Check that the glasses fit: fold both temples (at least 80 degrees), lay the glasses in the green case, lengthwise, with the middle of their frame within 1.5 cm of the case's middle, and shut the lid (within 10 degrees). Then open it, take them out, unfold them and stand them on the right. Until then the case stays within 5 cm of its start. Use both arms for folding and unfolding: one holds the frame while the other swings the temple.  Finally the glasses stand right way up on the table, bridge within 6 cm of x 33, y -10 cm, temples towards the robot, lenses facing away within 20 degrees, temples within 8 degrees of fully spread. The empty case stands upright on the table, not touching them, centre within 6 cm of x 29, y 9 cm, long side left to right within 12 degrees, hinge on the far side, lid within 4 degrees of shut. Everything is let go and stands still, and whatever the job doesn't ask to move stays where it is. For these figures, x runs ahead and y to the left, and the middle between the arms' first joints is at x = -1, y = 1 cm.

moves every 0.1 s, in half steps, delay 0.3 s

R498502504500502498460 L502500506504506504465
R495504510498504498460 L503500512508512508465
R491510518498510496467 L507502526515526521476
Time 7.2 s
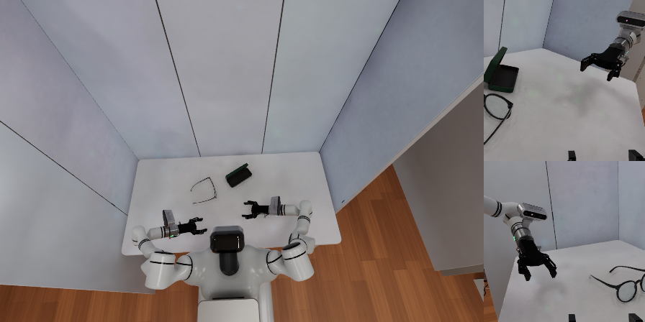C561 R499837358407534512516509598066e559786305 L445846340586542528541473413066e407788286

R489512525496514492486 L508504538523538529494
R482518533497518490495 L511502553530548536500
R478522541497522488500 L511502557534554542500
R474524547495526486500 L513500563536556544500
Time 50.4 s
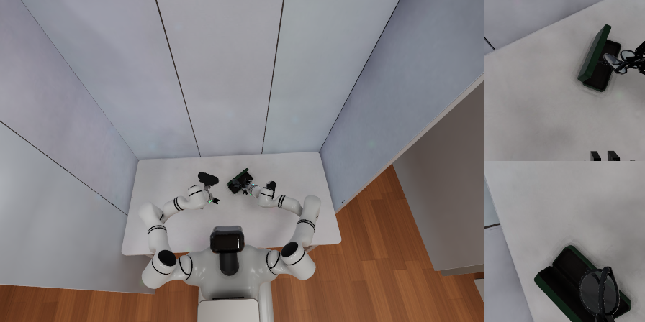C561 R497838395464578550464538415004e572761327 L459817366508595530591506458013e406759326

R475486473465538554497 L508502500500498498500
R469486470459534554496 L524506499500490498500
R469488472455532552496 L536510500500486500500
R469486476451532550497 L538512498500488502500
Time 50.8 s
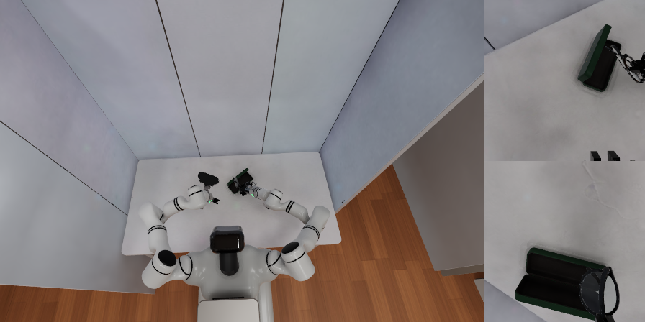C561 R493835390449573546435504424004e577765321 L459817366508595530591505459013e408759326

R469488474448532547497 L536510498500488500500
R465488472444530543497 L524506497500492500500
R462490468442526541497 L512504499
R458490468440524539497e470526498 L504502500
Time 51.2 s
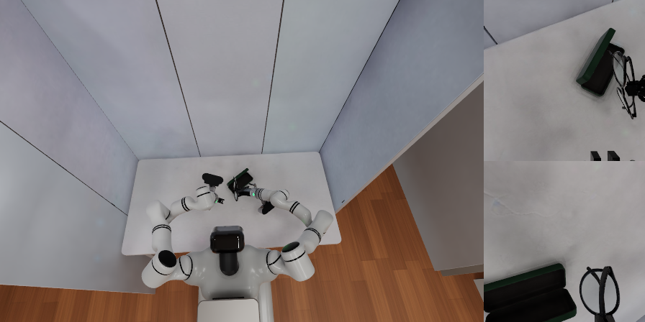C561 R487833385434566535427455448004e578768317 L466819366505595531595505469013e413760328

R456492468436522535497
R458494468438518529497
R457490470443516525497
R467492478459512518497
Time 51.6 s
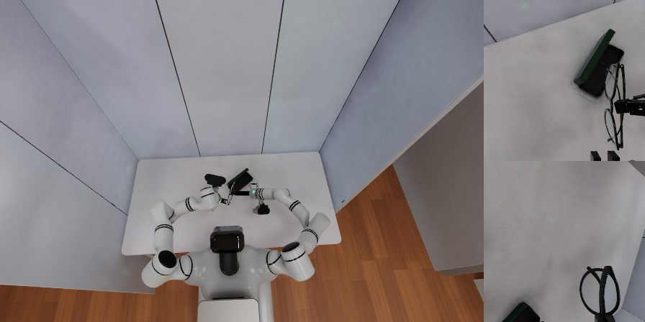C561 R480832378422559521438422490004e574771317 L468819366505595531595505470013e416760328

R477492487473506513497
R488496493488502507497
R492496498
R494496500
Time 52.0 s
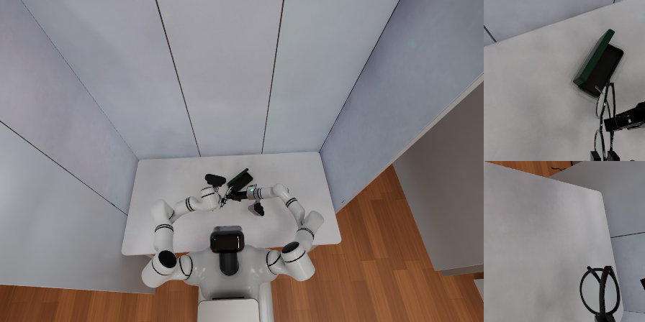C561 R475831374416554510449417521004e569772320 L468819366505595531595505470013e416760328

R496498502
R496498500
hold
hold
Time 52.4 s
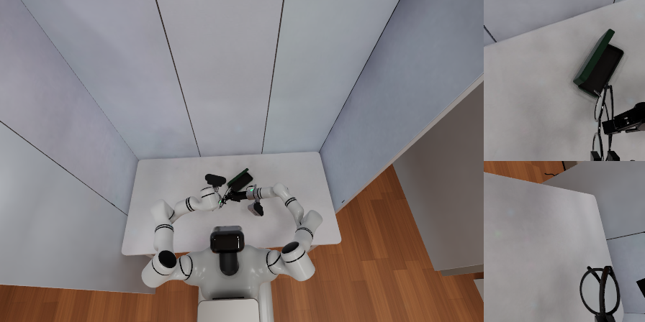C561 R474831374416553509450416522004e568773320 L468819366505595531595505470013e416760329

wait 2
L504516502500500504500
L508530506498502506500
L512532507
L508530508498502502500
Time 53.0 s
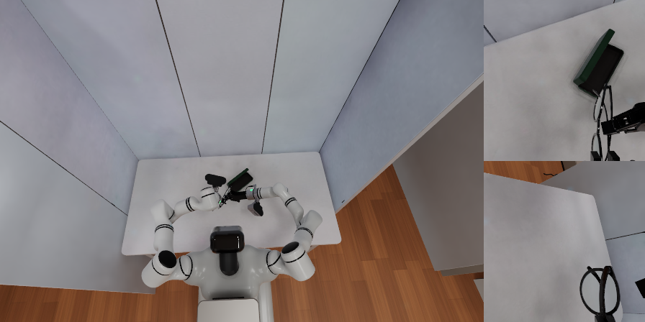C561 R473831373415553509450416522004e567773320 L467821366503595531595507471013e417761328

L502526506
L498518508
L498516506
L498516504
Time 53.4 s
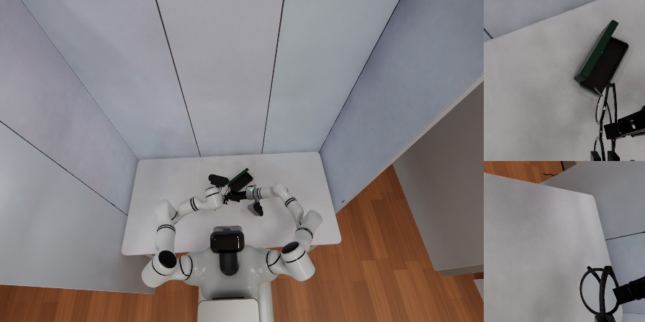C561 R473831373415552509450416522004e567773320 L469827368501596529595508469013e419762328

L500510502
hold
hold
hold
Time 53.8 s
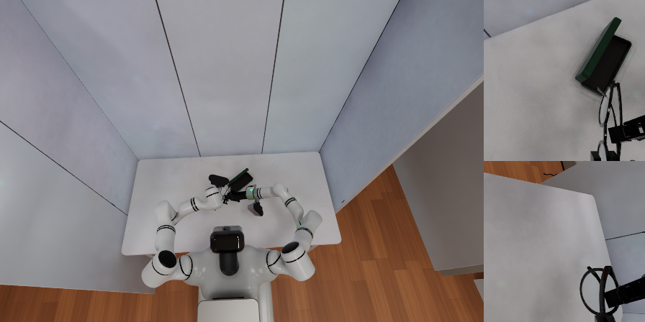C561 R473831373415552509450416522004e567773320 L468829369501596529595508469013e419763328

L500500500500500500487
L500500500500500500487
L498500500500500500495
R504502500
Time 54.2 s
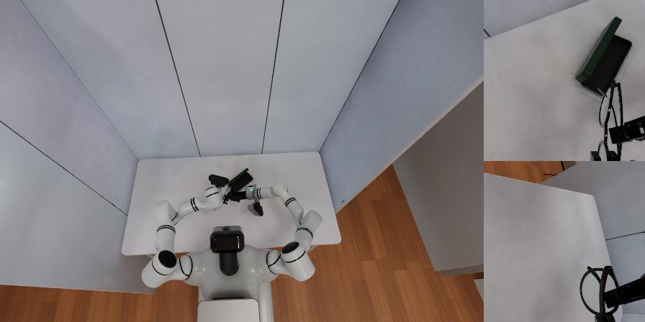C561 R473831373415552509451416522004e567773320 L469829369502596529595508469005e419763327

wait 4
R508502498500500498509
R516502495
R527502489
R533504488
